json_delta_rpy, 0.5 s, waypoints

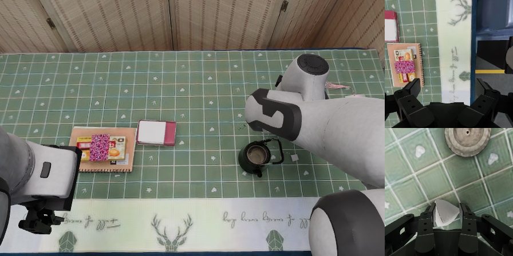R 623 -246 20, 0 2 -100, -37 -93 -2, 35. L 332 250 307, 0 0 -100, -100 0 0, 85. Camera 239 -6 853, 40 2 -91, 3 -100 -1

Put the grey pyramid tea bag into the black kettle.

{"right": {"position": {"x": -0.4, "y": 0.7, "z": 5.4}, "rotation": {"roll": -0.1, "pitch": 0.4, "yaw": 0.0}, "grip": 0.34}}
